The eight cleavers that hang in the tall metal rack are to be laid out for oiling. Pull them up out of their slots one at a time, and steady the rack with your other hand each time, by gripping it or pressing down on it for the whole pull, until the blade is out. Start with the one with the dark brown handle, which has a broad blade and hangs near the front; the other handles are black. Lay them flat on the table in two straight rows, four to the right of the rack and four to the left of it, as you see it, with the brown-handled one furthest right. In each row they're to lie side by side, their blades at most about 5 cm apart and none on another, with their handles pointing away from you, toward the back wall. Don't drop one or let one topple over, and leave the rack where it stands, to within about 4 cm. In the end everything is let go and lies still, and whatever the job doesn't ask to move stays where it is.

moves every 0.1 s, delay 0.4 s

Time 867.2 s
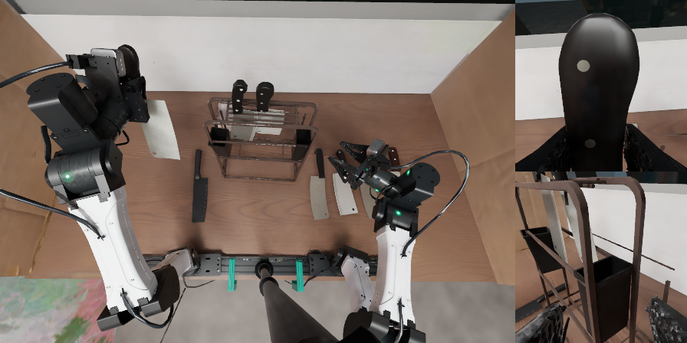C568 R549639316423502563563501577049 L439603338512529595599501487034

R499552499495500496500 L491548500486499501490
R498552498494500496500 L490548500485499501490
R497551497494499496500 L490549500485499501490
R496551497494499496500 L489551501485499500490
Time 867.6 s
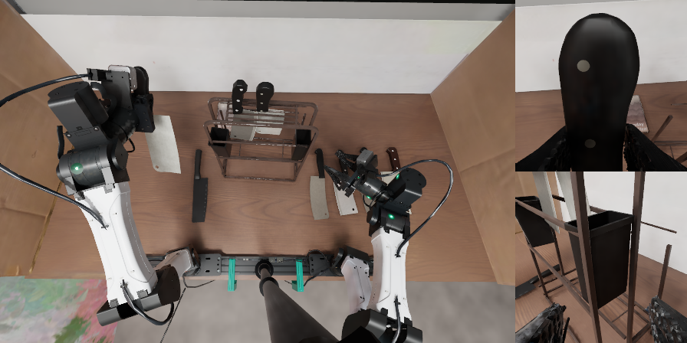C568 R550653316425509566566501575049 L437617339512543590599500486034

R495551496494498496500 L488554503484498500490
R495552496494498496500 L488557503482498500490
R494552495494499496500 L488558504482498500490
R495538495495499498500 L488560503481498500490
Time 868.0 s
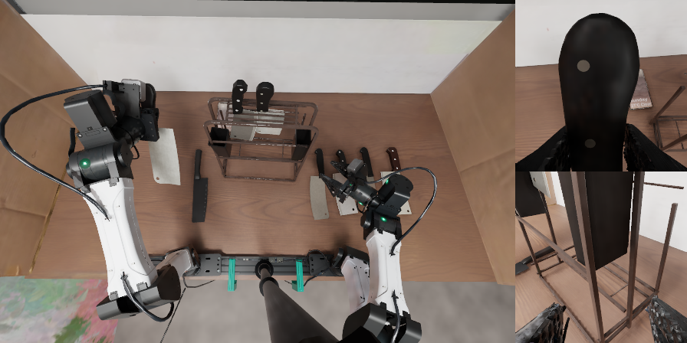C568 R550666315427515567568501573049 L436630338512554583599499486034

R496525495495499500500 L488560502481498500490
R496513497497498500500 L488559502482499500490
R495512496496497501500 L488559501482499499490
R495512495496497501500 L488559500482499499490
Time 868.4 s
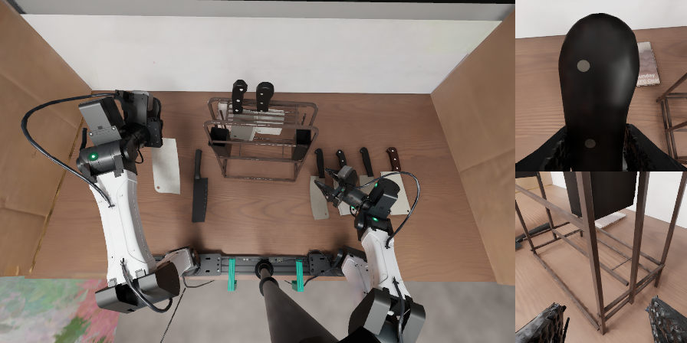C568 R549680315429522567568501573049 L434643338511565575599498487034

R495511495496497502500 L489558500482498500490
R495509495497497502500 L489558500482498500490
R496506496498498502500 L489558500482498500490
R497502497 L490557500483499500490
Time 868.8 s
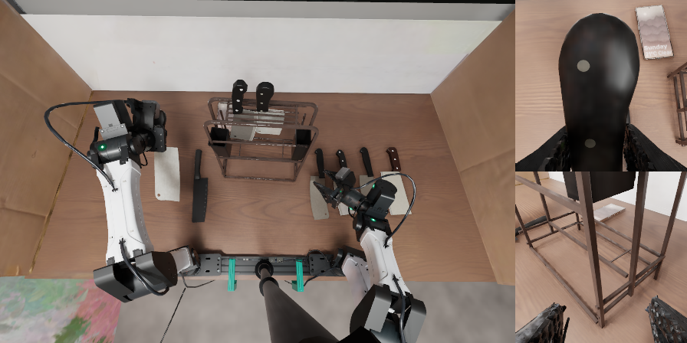C568 R549682315429523567569500572049 L431658339510576564599497488034

R498500498 L490557499483499500490
R499499499 L491558498482499500490
L491558497482499500490
L491559496482499500490
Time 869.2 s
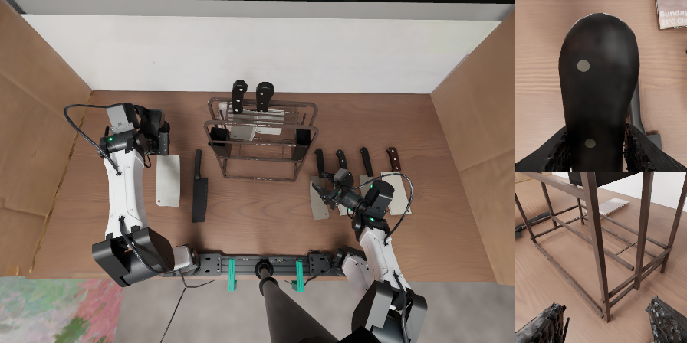C568 R549685314428525565568503573049 L428672339509585552599495490034

L492558495482499500490
L493554495483499500490
L494554494484499500490
L494553495486499500490
